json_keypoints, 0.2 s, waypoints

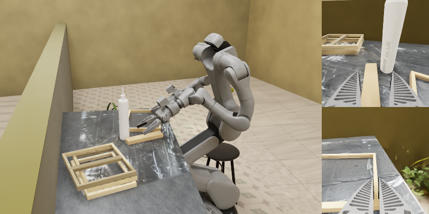R 281 -291 20, 80 -32 -50, -37 -93 0, 13. L 468 77 61, 89 7 -45, 8 -100 0, 86. Camera 914 1629 780, -32 -88 -34, -94 34 0
{"right": {"points": [184.4, -252.6, 79.8, 286.8, -276.1, 19.6, 274.6, -306.4, 19.5]}, "left": {"points": [361.7, 68.6, 115.4, 472.9, 24.5, 61.4, 464.1, 130.3, 61.3]}}

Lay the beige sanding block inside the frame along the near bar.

{"right": {"points": [184.5, -252.8, 80.0, 284.4, -282.0, 19.6, 277.0, -300.6, 19.6]}, "left": {"points": [361.2, 77.6, 113.8, 474.0, 37.4, 59.3, 460.5, 144.5, 59.2]}}
